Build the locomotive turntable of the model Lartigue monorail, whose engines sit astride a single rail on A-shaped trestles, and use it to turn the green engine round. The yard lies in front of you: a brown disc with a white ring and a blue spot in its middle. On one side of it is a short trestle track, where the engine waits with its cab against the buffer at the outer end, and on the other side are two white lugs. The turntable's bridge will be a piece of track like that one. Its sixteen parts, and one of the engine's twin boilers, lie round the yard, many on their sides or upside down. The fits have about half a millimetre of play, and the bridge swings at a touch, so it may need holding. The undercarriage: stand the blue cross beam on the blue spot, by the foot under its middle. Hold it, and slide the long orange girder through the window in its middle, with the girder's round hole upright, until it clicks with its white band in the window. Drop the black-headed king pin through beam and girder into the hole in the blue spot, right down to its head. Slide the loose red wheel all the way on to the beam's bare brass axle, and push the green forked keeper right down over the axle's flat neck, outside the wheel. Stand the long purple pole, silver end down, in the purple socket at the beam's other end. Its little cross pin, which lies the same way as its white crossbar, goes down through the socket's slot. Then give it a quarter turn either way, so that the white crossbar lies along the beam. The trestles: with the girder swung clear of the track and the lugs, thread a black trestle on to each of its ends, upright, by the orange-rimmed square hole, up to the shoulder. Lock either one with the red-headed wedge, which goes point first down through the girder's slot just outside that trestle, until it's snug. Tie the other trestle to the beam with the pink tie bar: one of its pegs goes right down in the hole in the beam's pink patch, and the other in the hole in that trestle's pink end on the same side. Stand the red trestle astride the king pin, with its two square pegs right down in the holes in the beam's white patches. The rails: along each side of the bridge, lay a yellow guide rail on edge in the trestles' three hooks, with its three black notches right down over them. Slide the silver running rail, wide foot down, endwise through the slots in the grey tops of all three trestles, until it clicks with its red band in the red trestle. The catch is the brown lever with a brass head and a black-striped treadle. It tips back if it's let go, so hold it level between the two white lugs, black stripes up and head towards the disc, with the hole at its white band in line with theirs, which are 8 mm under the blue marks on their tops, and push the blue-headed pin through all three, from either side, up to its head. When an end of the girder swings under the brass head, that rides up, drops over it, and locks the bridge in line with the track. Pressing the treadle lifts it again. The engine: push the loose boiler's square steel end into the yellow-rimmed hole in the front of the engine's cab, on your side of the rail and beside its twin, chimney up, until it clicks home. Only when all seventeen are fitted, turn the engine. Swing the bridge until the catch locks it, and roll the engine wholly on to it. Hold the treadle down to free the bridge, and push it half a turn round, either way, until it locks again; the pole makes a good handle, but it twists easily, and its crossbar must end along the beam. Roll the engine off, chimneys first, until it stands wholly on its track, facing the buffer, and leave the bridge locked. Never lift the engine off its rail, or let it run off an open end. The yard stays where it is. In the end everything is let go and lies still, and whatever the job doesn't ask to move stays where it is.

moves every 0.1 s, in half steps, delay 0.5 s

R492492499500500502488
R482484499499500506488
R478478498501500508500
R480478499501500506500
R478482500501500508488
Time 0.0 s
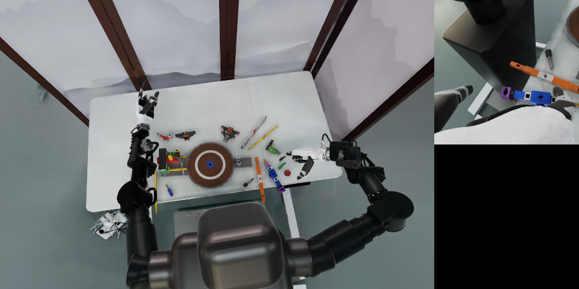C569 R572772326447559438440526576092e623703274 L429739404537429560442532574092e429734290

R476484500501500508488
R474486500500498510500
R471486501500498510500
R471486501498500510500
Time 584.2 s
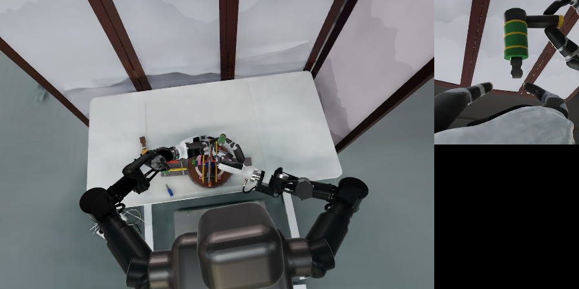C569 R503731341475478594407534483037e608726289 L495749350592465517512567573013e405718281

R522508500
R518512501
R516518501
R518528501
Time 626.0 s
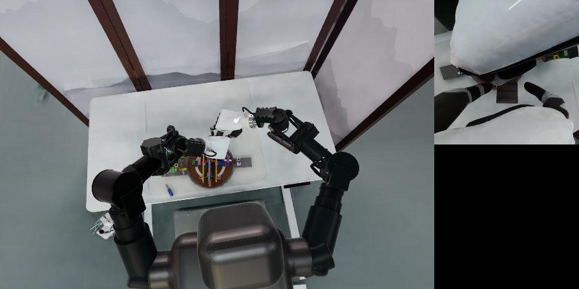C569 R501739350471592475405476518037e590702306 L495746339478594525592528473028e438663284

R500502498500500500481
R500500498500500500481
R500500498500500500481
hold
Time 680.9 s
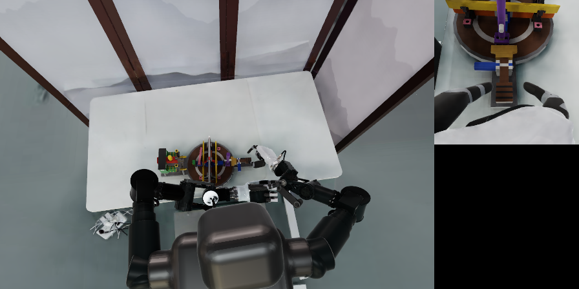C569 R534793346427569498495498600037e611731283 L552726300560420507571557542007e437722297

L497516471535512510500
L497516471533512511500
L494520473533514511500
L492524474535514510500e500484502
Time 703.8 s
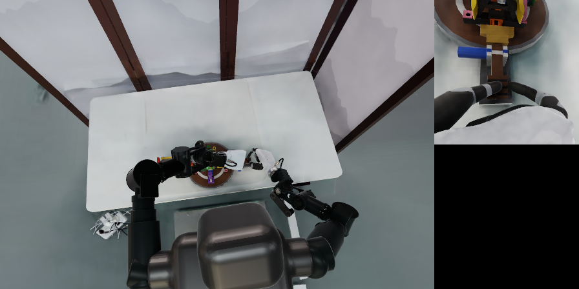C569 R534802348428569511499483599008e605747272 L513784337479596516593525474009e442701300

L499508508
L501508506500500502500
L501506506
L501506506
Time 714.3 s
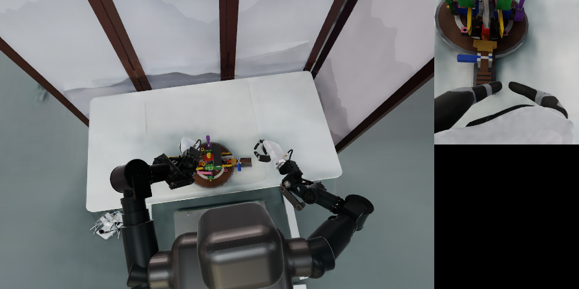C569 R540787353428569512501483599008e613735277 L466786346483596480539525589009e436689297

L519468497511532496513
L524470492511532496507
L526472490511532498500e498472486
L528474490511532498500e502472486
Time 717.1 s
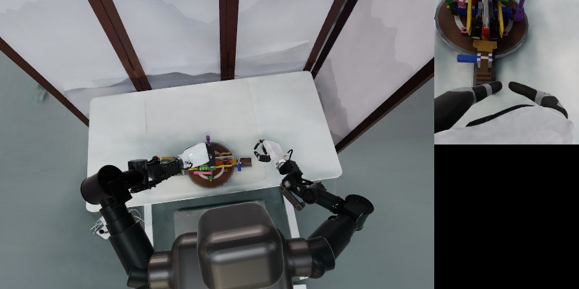C569 R540787353428569512501483599008e613735277 L479773342499596527600498509026e419684289

L433504499
L437502500
L439502500e459520463
L464502500e466522470
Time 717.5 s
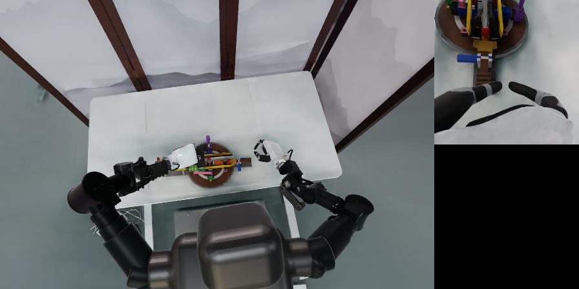C569 R540787353428569512501483599008e613735277 L467773341500596527600498508026e411685284

L460508498
L462504496
L471502501
L475504502e481518479
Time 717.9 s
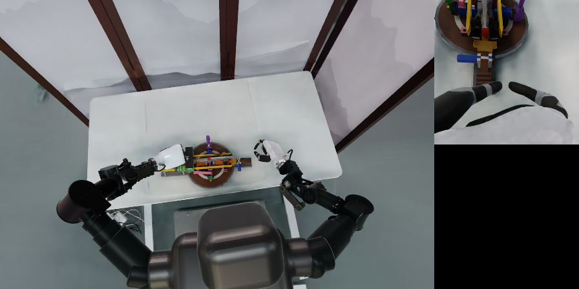C569 R540787353428569512501483599008e613735277 L456772340500596527600498508026e404686278

L476502498e478522476
L472510496
L476508496
L482502499
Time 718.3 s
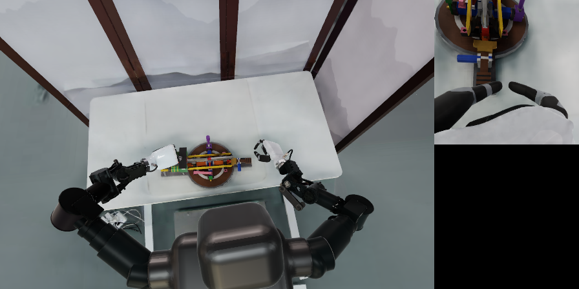C569 R540787353428569512501483599008e613735277 L449773340500596526600498509026e399689273

L486502502
L486504500e488516486
L484502499e485518481
L485506495
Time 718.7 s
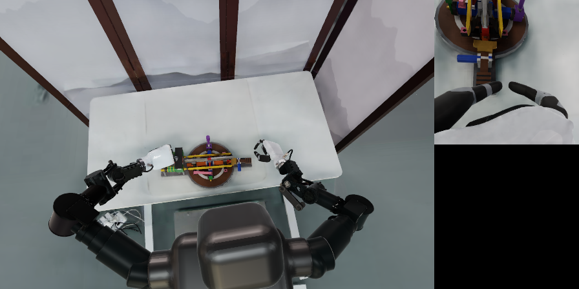C569 R540787353428569512501483599008e613735277 L446773339499596526600498509026e396691270

L494502497
hold
hold
hold
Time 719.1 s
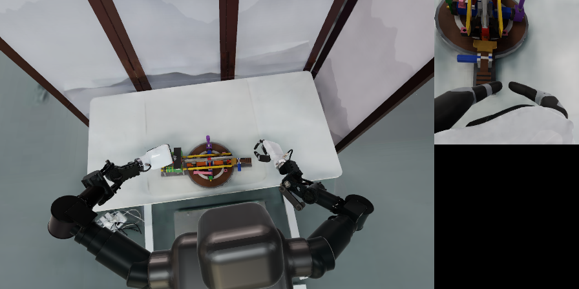C569 R540787353428569512501483599008e613735277 L444772340500596527600498509026e395692269

hold
R506490501500500500529 L502492500
R510478502500500500529 L504486499
R514472502500500500514 L504482499
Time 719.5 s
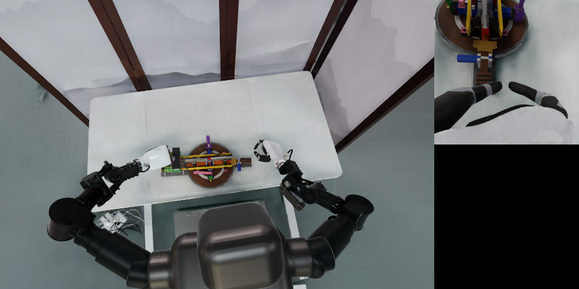C569 R540787353428569512501483599008e613735277 L443772339499596526600498510026e394693267

R512476502 L502484498
R514476502500502498531 L500486500
R514474502500500498530 L500488500e492508489
R514474502500500500515 L502490500e492510489
R514474502 L497500493
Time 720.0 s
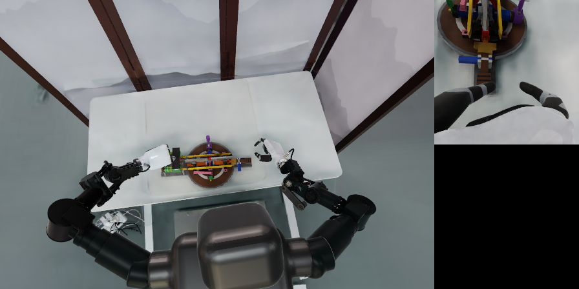C569 R541784353428568512501483599029e614734277 L443771339499597526600498510026e394693267

R512474500e512470502 L499496496
R514472502e512466504 L500492498
R513468506 L502490500
R513472504 L496488499500500500534
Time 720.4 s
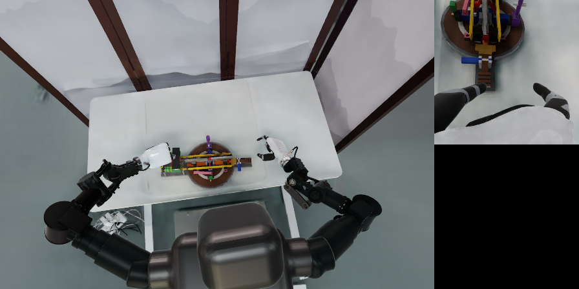C569 R543779353428568512501484599056e616730276 L444767339499596527600498510027e393692265

R514474502 L490484500500500500534
R514472502 L486482500502500500517
R514472502 L484480501502500500505e491504482
R514474502 L484482501e491506482
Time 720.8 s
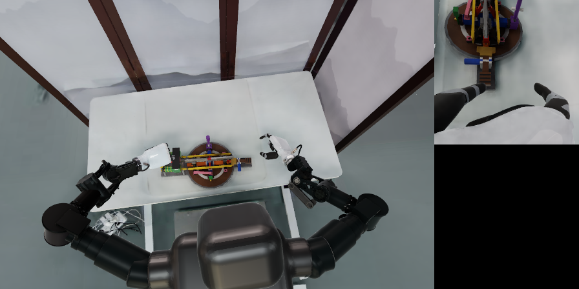C569 R545774353428568512501484599057e619725276 L444766339499596526599498510027e393692264

R514474502 L480492497
R508484501e506474503 L482490497
R504496501e501480504 L486486502
R501490506 L487484504
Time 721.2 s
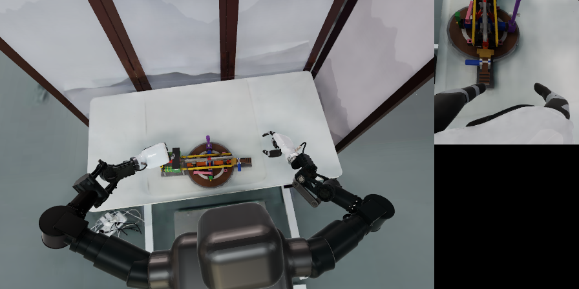C569 R547768353428568512501484599057e620721275 L443763338499596527600498509058e392691262

R500496502 L488486502
L488488502
L489488502
L492490501
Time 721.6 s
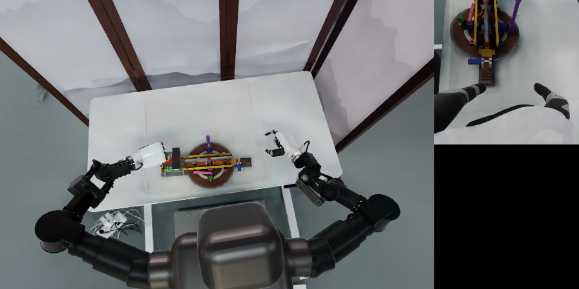C569 R549765353428569512501484599057e622717274 L440760338499597526600498509058e391691259

L492490501
L494492501
Re499486506 L493492503
Re499484506 L491492503
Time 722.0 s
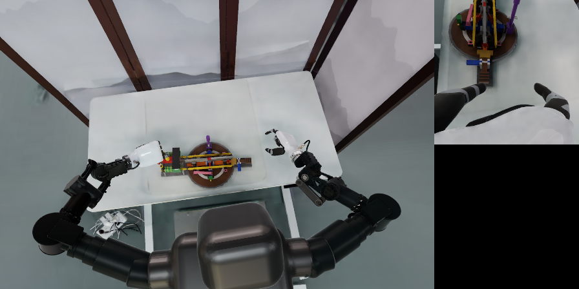C569 R549764353428568512501484599057e622717275 L438758338499597526600498509058e390691258

R499488506 L491492503
L494492501
R501506496 L494492501
R500506498 L494494501
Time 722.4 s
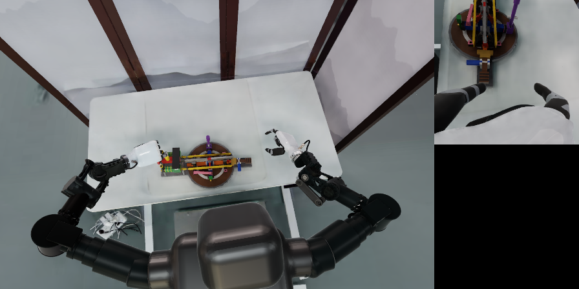C569 R549765353428569512501484599057e622716275 L437756337499596526600498509058e390690257

R502500500 L491494503
L491492503
L493492503
L496494501
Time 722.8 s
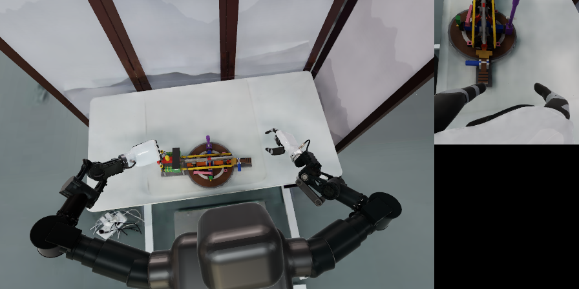C569 R549764354428568512501483599057e622715275 L436755337499596526600498509058e390690256

Re499490506 L496496501
Re499490506
R499492506
hold
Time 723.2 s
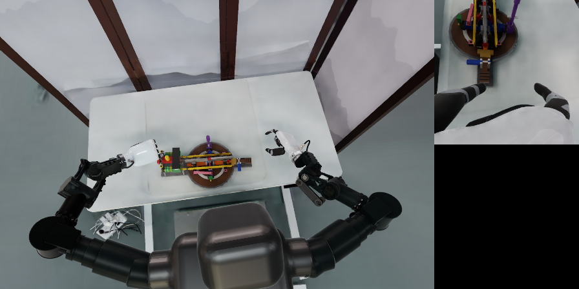C569 R550765353428569512501484599058e622714275 L435753337499597526600498509058e390690255

R500504498
R500504498
hold
hold
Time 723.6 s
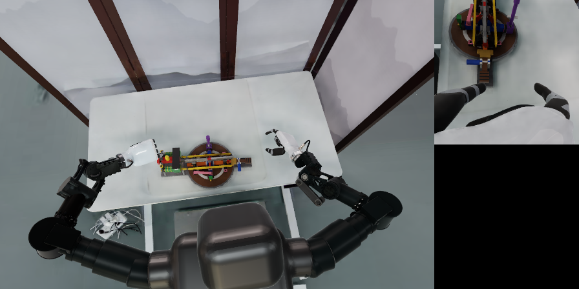C569 R550764354428568512501483599058e622713276 L434753337499596526600498509058e390690255

hold
hold
hold
hold
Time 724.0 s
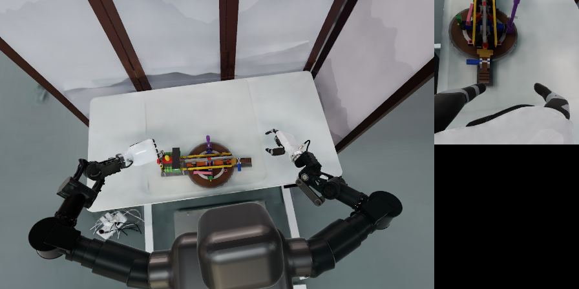C569 R550765353428569512501484599058e622713276 L434753337499596526600498509059e390690255

hold
hold
hold
hold
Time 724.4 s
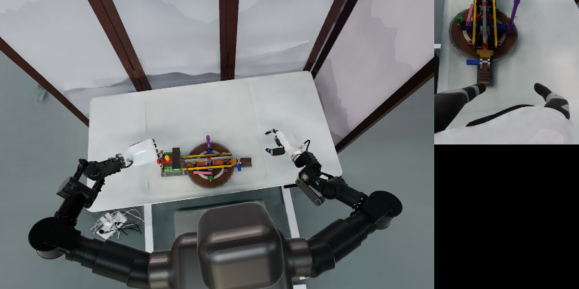C569 R549764353428568512501484599058e622713276 L434753338499596526600498509059e390690255

hold
hold
hold
hold
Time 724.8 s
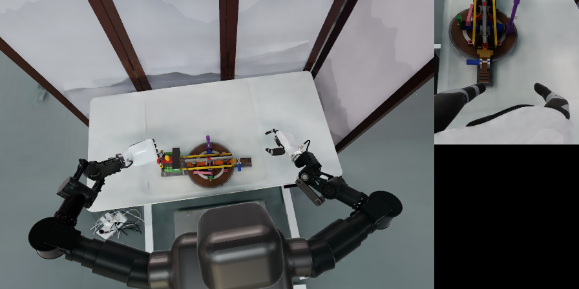C569 R550764354428568512501484599058e622713276 L434753338499596526600498509059e390690255

done
